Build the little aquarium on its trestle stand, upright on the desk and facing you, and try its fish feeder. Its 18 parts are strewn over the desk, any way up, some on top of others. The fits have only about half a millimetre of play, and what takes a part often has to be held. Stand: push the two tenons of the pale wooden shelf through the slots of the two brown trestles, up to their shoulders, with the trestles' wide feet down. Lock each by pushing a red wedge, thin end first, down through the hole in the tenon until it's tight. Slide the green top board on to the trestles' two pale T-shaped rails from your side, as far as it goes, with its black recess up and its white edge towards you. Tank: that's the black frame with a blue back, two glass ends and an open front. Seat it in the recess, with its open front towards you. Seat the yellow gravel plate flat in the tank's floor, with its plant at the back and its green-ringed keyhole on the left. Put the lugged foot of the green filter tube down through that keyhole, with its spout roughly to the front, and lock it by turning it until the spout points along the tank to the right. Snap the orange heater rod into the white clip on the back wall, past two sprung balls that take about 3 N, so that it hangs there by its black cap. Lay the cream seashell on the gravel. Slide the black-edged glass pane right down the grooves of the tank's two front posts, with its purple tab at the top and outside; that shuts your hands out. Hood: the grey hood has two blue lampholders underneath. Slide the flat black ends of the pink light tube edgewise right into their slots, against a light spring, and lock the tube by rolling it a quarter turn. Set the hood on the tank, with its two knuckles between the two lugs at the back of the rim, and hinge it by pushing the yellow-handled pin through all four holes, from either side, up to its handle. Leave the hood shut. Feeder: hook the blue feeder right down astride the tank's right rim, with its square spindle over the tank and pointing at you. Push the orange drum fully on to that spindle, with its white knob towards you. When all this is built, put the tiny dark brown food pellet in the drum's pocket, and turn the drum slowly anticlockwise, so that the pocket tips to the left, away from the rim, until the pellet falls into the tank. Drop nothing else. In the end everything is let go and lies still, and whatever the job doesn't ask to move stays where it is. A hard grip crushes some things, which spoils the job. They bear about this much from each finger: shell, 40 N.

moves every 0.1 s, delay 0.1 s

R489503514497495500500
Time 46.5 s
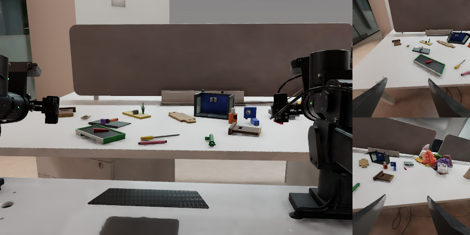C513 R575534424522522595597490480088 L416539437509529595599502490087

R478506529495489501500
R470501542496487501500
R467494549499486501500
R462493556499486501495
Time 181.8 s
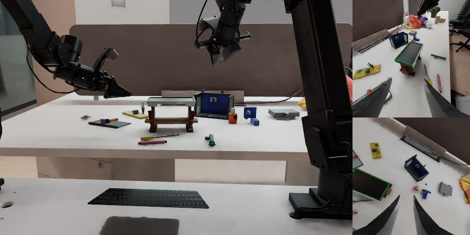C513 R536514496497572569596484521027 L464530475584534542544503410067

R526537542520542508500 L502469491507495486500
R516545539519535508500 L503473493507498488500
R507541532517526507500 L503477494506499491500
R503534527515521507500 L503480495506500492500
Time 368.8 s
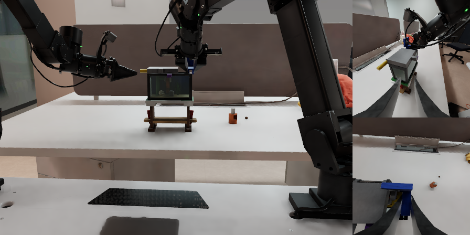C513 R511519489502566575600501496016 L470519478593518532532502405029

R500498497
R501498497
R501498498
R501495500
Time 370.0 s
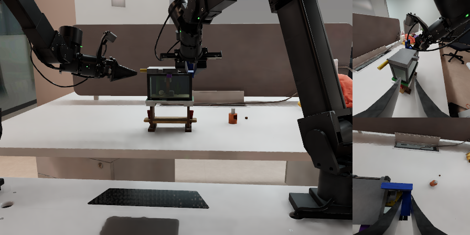C513 R511521488503567574600499497016 L470519478593518532532502405029

R500494502
R500494502
R500494502
R500494502
R500495502
R500496502
R501497502
R501498501
R500498501
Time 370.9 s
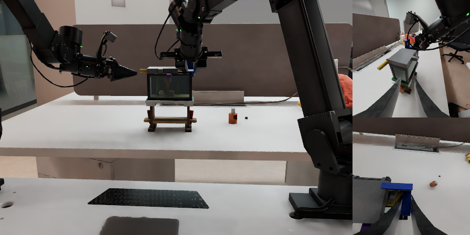C513 R511520488502566575600499497016 L470519478593518532532502405029

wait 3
R500502500
R500504500
R500505500
R500506500
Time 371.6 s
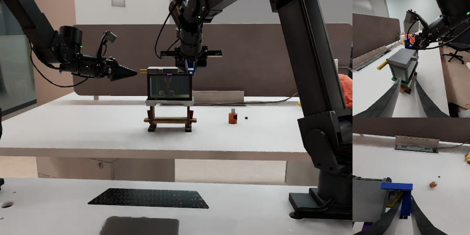C513 R511520488503565576600500497016 L470519478593518532532502405029

R500507500498500500490
R500507500497500500490
R500507499496500500490
R499509499495500500490
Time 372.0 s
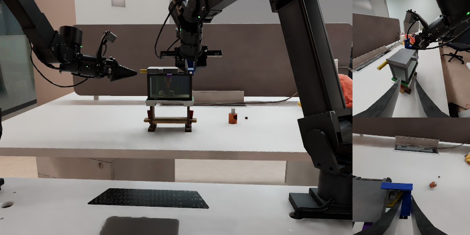C513 R511519488503566575600499497016 L470519478593518532532502405029

R499510499495500500490
R499510498495500501490
R498510498495499501490
R499510498496499501490
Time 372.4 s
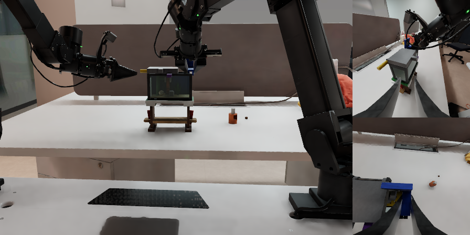C513 R511519488503568573600499497016 L470519478593518532532502405029

R499509498497499501490
R498509498
R498507499
R499506499
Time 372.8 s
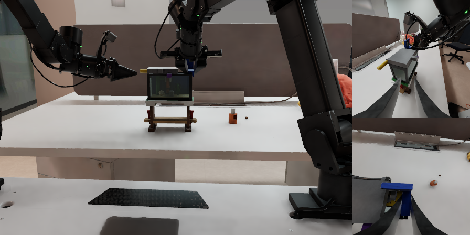C513 R511521488502569572600499497016 L470519478593518532532502405029

R500503499
hold
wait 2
R500501499499500500514
R500502500499500500505
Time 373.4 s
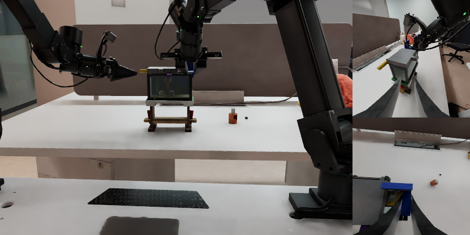C513 R511521488502570572600500497018 L470519478593518532532502405029

hold
hold
hold
hold
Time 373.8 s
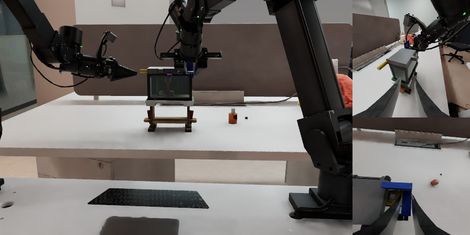C513 R511522488502570571600500497022 L470519478593518532532502405029

hold
R501494494
R501487488501499499500
R501483482
R500479482502498500500
R501475480502499502500
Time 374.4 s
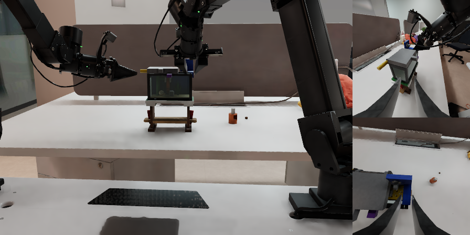C513 R511518483501571571600499499022 L470519478593518532532502405029

R502472477501499503500
R513475477496512517500
R522480479492524531500
R530494493489536539500
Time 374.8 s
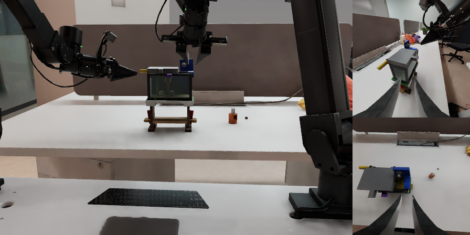C513 R515510475497574567598516487022 L470519478593518532532502405029

R531504504488540540500
R529515512488543540507
R528519516487544539507
R527520520488544538507
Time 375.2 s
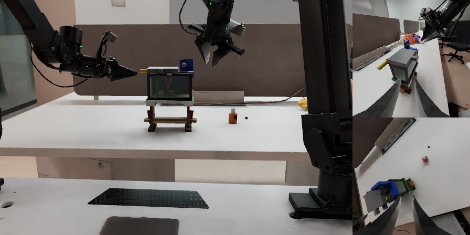C513 R528515478493582557560549437027 L470519478593518532532502405029

R528520522488545537500
R527522523488546537500
R526524524487546536500
R525525525487545535500
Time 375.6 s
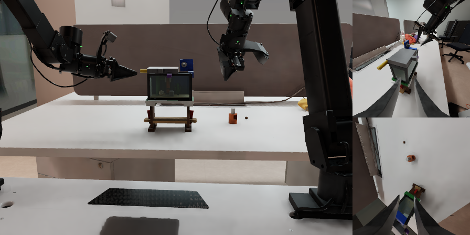C513 R540526486487586549491548413030 L470519478593518532532502405029

R524526526486545535500
R521527526487542532500
R518528525487538529500
R510527523490529523500
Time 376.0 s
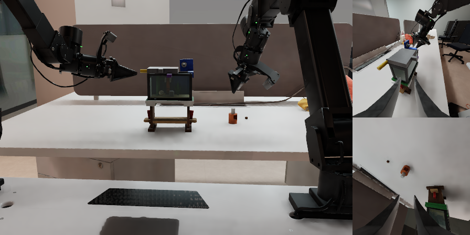C513 R549538495478588542433518428030 L470519478593518532532502405029

R505526522493522518500
R500519517496513511500
R496513513499506506500
R495506509501501503500
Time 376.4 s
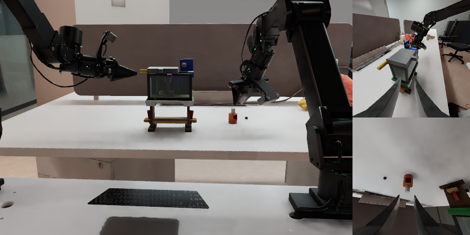C513 R551548500473588539418501442030 L470519478593518532532502405029

R496503507
R496501505
R496499504
R497498504
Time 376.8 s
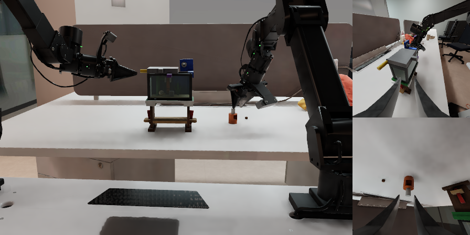C513 R550550501473588539418500442030 L470519478593518532532502405029

R498497503
R498497502
R498496502
R499497502
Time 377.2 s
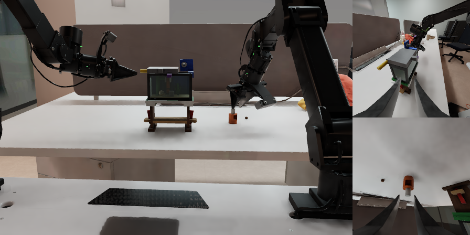C513 R550550502472588540418500442030 L470519478593518532532502405029

R499497501
R499497501
R499498501
hold
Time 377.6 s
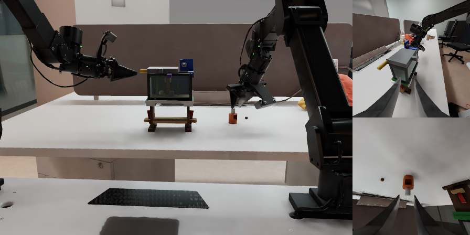C513 R550550502472587540418500442030 L470519478593518532532502405029

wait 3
R499502502
R497505503500499500500
R496508503
R496512502
R498511502
R499510502
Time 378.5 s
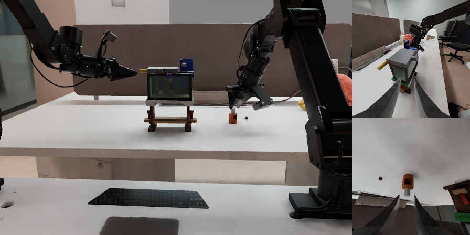C513 R548551504471587541419501441030 L470519478593518532532502405029

R498510502
R498509502
R499508502
R500506501
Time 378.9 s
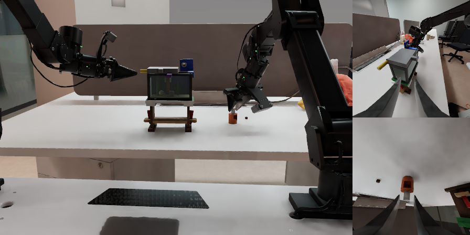C513 R548554504471587540419500441030 L470519478593518532532502405029

R500505500500500500470
R500505500500500500470
R500505499499500500483
R500504498499500500488
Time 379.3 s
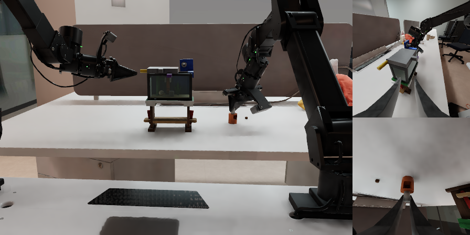C513 R547554505471586541419501441013 L470519478593518532532502405029

R501504498499500500488
R501504499499500500488
R500504499
R500503499
R500503499
R500503499
R500503499
R500503499
R500502499
R500502499
R501502499
R501502499
R500502499
R500502499
R500502499
R501502499
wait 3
R500492499
R501483500
R501474497501499498490
